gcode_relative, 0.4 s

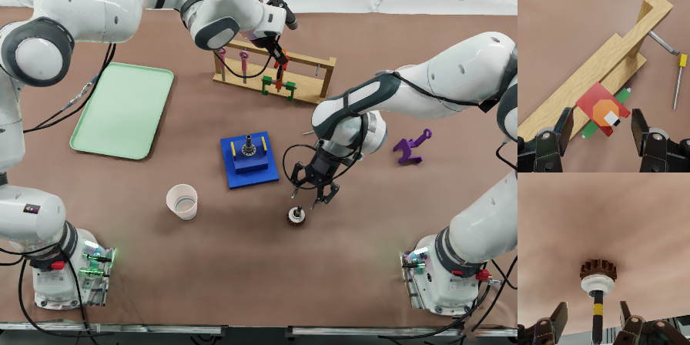R 145 -137 83, -56 38 -74, -53 -85 -4, 58. L 560 -60 235, 27 -42 -87, -87 -49 -3, 55. Camera -262 6 1100, 44 -1 -90, 1 -100 2

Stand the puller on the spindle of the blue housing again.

T1 G91 G1 X-0.1 Y-0.3 Z0.0 A-0.2 B0.0 C0.0 S58.4
T2 G91 G1 X-0.1 Y0.0 Z1.1 A-0.1 B0.3 C-0.1 S55.6
